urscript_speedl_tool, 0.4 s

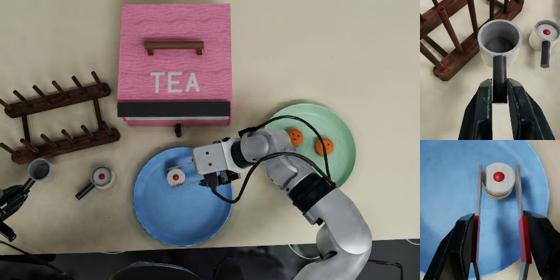R -18 875 186, -68 73 -8, -23 -10 97, 43. L -341 846 140, 47 64 61, 81 -3 -59, 12. Camera 930, 0 96 27, 100 0 0

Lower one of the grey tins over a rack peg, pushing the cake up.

speedl(in_tool([-0.027, -0.007, 0.030, 0.00, 0.00, 0.00]), a=5) # right
rq_move(140) # right
speedl(in_tool([-0.085, -0.005, 0.054, 0.06, 0.02, -0.04]), a=5) # left
rq_move(255) # left
